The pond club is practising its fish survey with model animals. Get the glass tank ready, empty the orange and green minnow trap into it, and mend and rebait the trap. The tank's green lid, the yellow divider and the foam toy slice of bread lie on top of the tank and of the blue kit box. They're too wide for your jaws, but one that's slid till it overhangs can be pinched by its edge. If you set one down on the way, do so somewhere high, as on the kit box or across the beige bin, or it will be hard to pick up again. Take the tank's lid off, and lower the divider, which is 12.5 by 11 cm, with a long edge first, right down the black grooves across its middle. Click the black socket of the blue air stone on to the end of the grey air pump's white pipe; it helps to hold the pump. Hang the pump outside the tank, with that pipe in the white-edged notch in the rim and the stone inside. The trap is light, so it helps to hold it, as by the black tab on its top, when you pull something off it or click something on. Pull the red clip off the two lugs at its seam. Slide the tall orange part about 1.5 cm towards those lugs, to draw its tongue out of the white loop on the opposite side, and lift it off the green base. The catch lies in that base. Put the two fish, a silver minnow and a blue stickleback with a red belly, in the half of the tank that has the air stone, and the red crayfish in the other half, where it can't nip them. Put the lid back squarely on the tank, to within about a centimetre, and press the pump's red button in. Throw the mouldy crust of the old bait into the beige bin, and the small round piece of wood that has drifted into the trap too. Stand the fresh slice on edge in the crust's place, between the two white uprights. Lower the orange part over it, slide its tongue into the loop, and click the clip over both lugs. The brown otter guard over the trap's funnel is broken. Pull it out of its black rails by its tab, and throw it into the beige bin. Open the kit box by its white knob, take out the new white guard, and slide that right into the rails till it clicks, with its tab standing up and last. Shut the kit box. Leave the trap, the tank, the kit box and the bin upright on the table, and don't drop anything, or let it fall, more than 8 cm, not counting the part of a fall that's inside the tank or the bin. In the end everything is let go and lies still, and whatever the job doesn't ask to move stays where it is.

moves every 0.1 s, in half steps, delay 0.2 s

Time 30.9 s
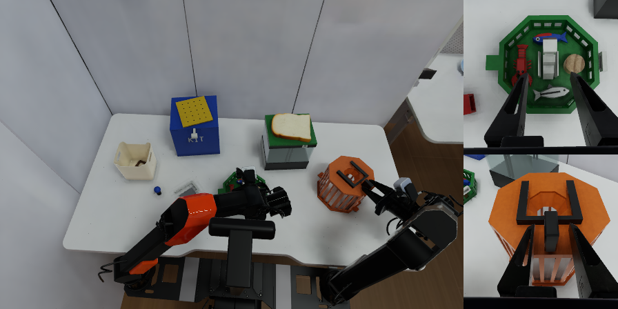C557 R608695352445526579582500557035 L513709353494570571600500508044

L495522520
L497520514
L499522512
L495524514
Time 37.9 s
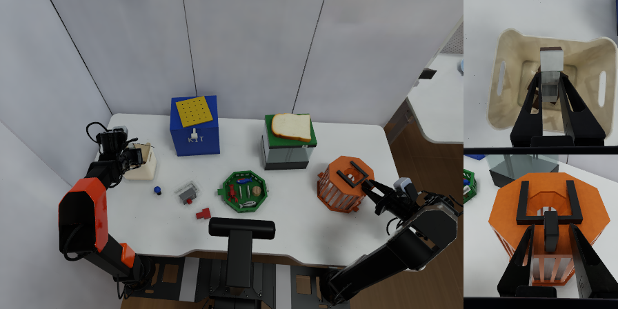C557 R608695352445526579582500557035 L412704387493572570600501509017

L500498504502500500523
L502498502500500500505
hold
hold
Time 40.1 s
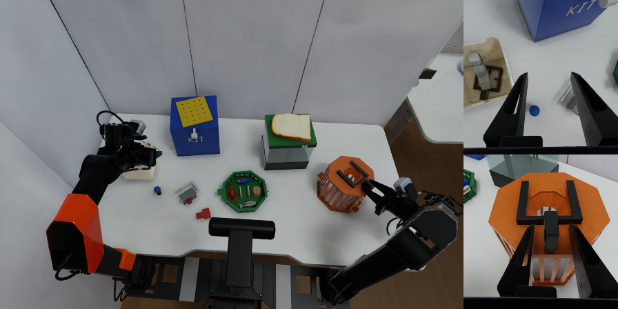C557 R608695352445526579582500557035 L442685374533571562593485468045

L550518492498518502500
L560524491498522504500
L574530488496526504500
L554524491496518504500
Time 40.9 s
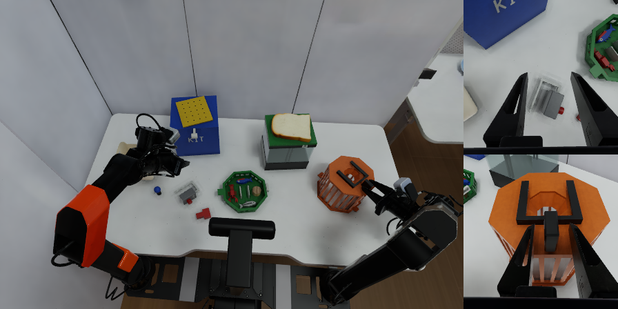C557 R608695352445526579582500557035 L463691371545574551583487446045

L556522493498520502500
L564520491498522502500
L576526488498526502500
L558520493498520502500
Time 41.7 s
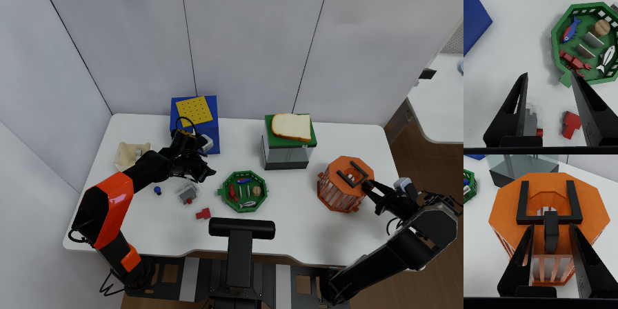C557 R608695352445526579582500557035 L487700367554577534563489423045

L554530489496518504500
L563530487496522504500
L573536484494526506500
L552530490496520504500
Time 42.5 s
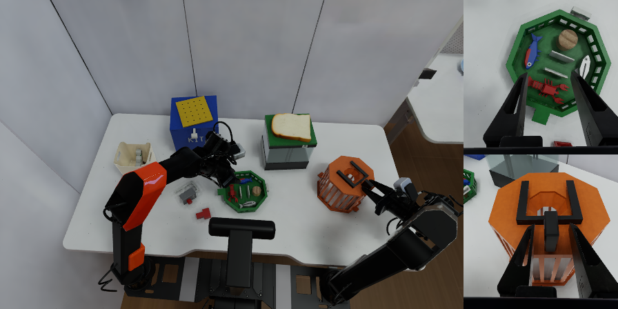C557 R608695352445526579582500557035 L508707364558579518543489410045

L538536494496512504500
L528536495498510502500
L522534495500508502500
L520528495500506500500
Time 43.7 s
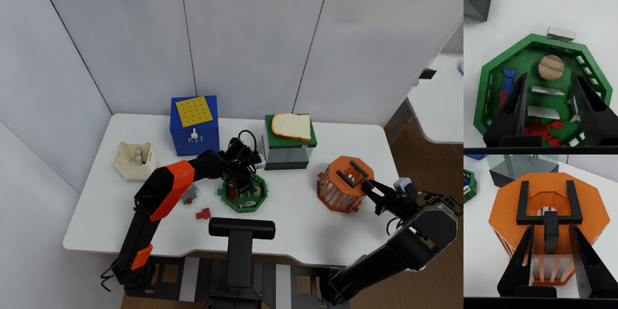C557 R608695352445526579582500557035 L521720362558581506527488405045

L504500498
hold
hold
hold
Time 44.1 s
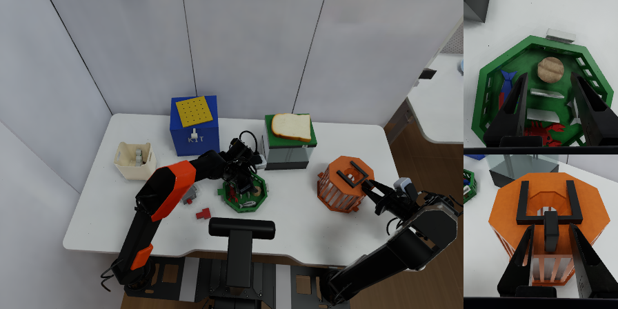C557 R608695352445526579582500557035 L522720362558581506527488404045

hold
L502516496500502504500
L504528494
L504526496
L500526496
L502522498
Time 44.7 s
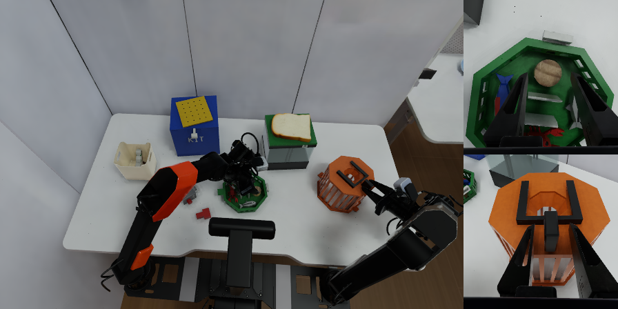C557 R608695352445526579582500557035 L523723361558582505525488404045

L502522498
L500516500
L500516500
L500516500
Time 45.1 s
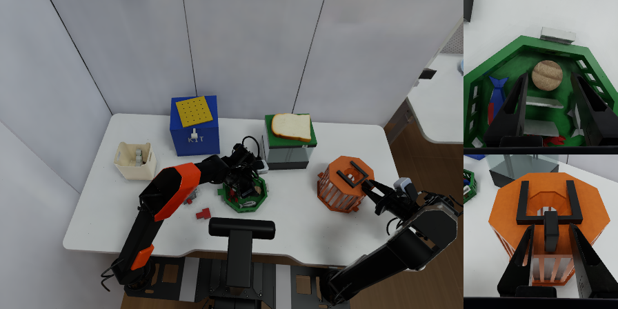C557 R608695352445526579582500557035 L524726361558582505525488404045

L500518498
L500520498
L500514500
L498508500500498504460
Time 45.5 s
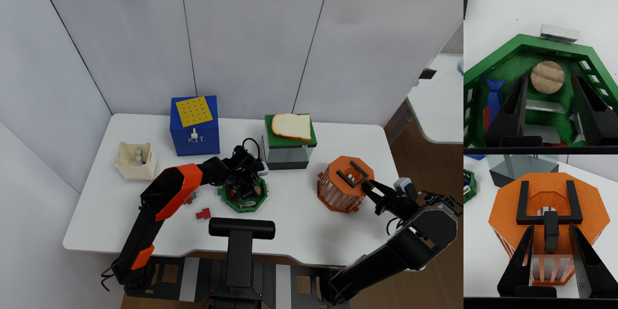C557 R608695352445526579582500557035 L524728360558581505525488404045

L498504502500498502460
L498502502500500502468
L498502502500500502468
L498502502500498500468
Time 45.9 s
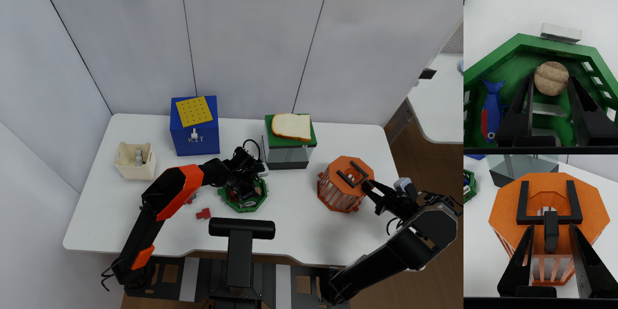C557 R608695352445526579582500557035 L524729360557582505525488404033

hold
hold
hold
hold
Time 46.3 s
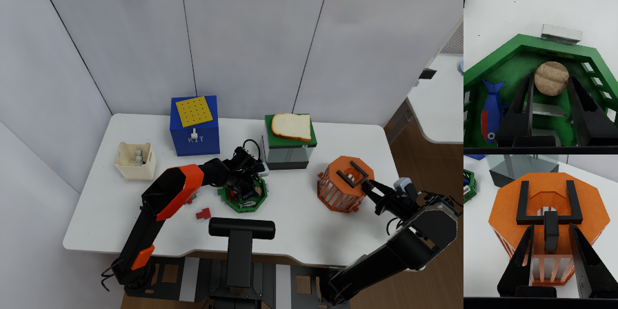C557 R608695352445526579582500557035 L525730360557582505525488404033

L486454507
L475406511
L457408518502498494490
L443428523506496490490
L429454519504494494490
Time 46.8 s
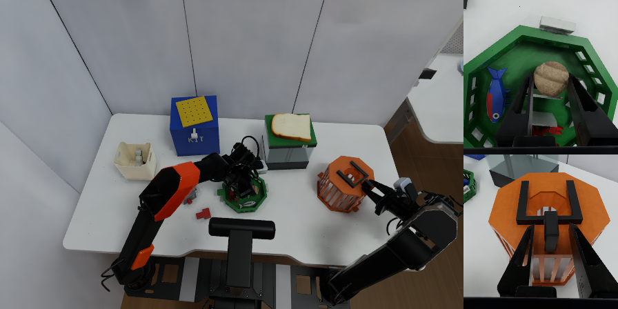C557 R608695352445526579582500557035 L520720362556582505526488404033

L446468511502496494490
L446470511502496494490
L436468511504496496490
L427464514504494496490
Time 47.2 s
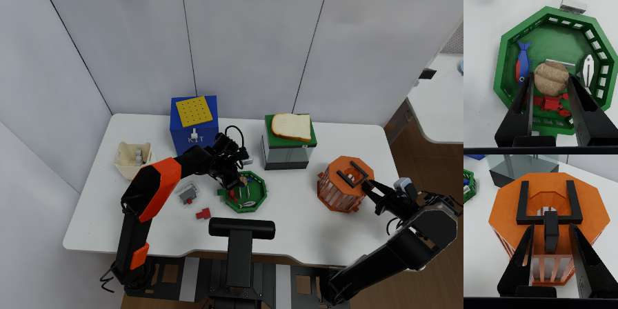C557 R608695352445526579582500557035 L510716364557582507528488405033

L446470509502496494490
L446470509502496494490
L436472511
L425468514502494496490
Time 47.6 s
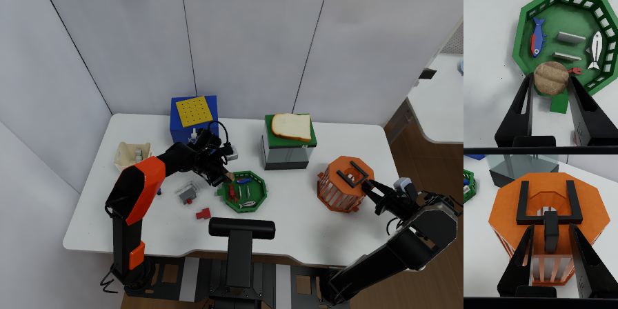C557 R608695352445526579582500557035 L497711366559580509529489405033

L446472511502494496490
L446470511504496496490
L439468513506496496490
L427466520506492496490
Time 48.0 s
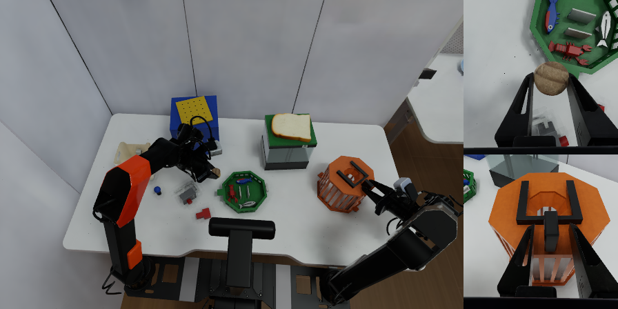C557 R608695352445526579582500557035 L487708368559580511531489406033

L449470514504494494490
L449472512502494496490
L439472513504496496490
L427470516504494496490
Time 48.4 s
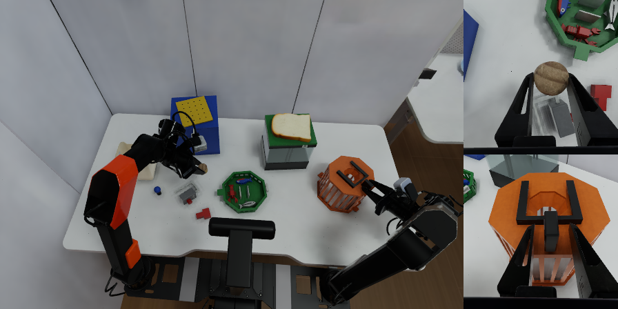C557 R608695352445526579582500557035 L474704370560579513533490406033

L447476513504494496490
L447476515502494496490
L439474515502496496490
L425474520502492496490
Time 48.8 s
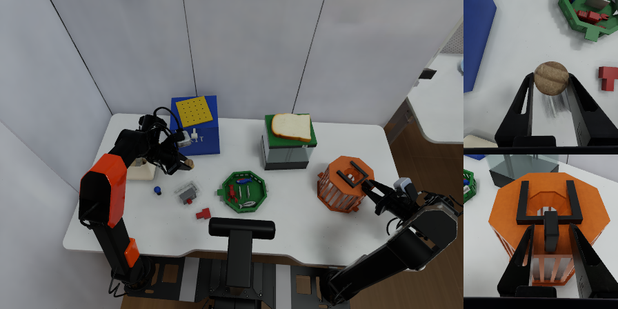C557 R608695352445526579582500557035 L464700372561578516535491407033

L447484515502494496490
L447486515500494498490
L439480515502496498490
L427478520502492496490
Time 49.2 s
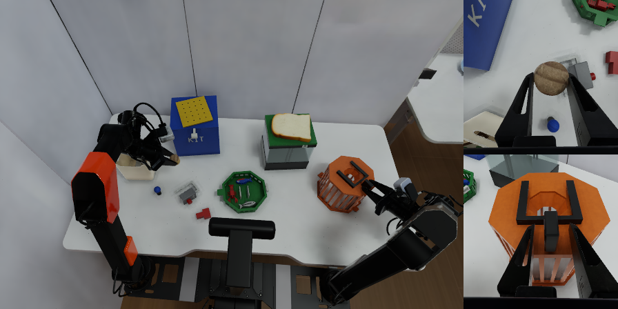C557 R608695352445526579582500557035 L452696374562576518537492407033

L447484517500492496490
L445490517500492498490
L435492519502494498490
L423492522502490498490
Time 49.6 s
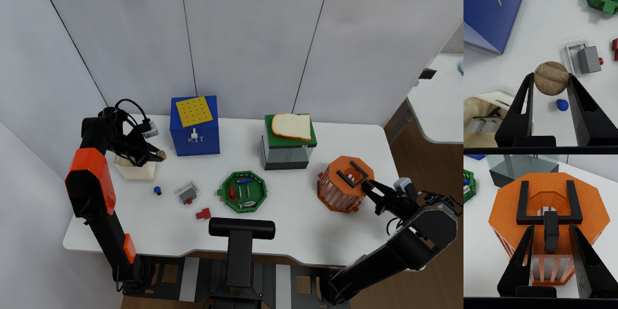C557 R608695352445526579582500557035 L441692376562576521539493408033

L445496519500492498490
L447512519500490502490
L441526521500488506490
L435530521500486508490
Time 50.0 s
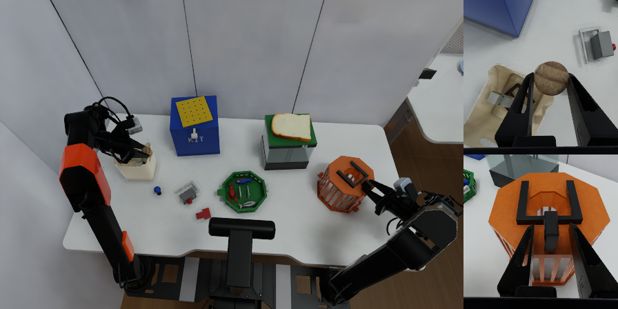C557 R608695352445526579582500557035 L429691379561576524543494410033

L447526519500490506490
L463528516500490506490
L471532513500490506490
L478530509500492506490
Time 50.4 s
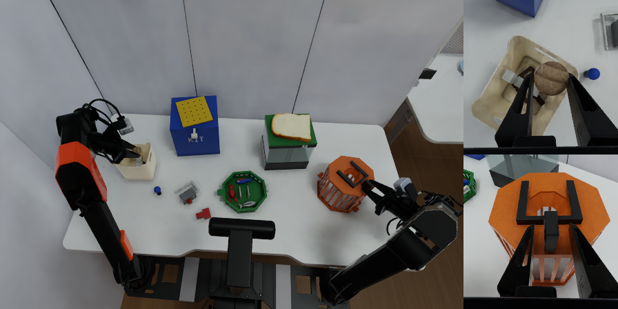C557 R608695352445526579582500557035 L420696382555578528550496413033

L480522507500492506490
L486516507500494504490
L488510507502494502490
L488508505502496502490
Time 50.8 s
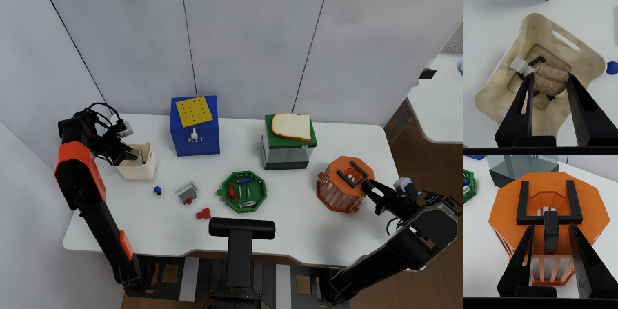C557 R608695352445526579582500557035 L415703384551581530554497416033

L488508505502496504490
L488508505502496504490
L490508504502496504490
L492502502
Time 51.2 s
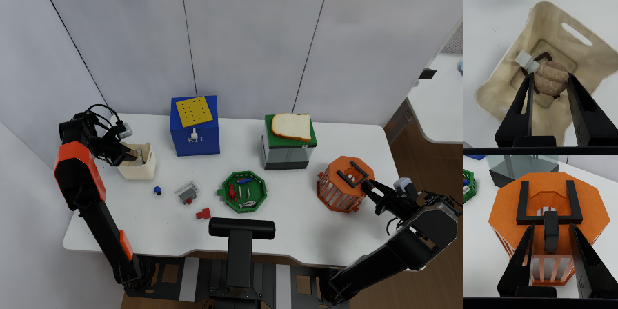C557 R608695352445526579582500557035 L413705385548582531556498417033

L496496502502498500520
L498494502502498500520
L498494502502498500517
L498496502
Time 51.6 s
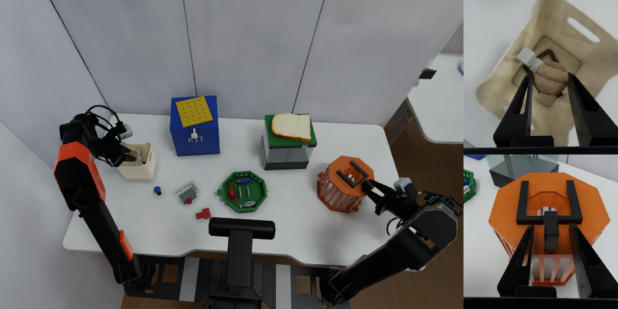C557 R608695352445526579582500557035 L413707385547583532557499418042

L498496502
L500496500
hold
hold
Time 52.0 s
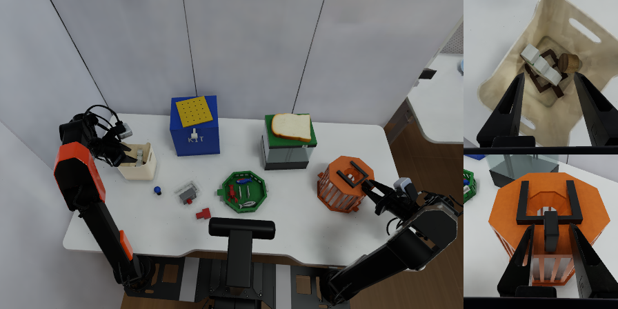C557 R608695352445526579582500557035 L412706385547582532558499418052

hold
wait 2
R498464502500494498500 L517476511504486498500
R498428504498490496500 L533454520510474496500
R488444533496486494500 L541446520516478499500
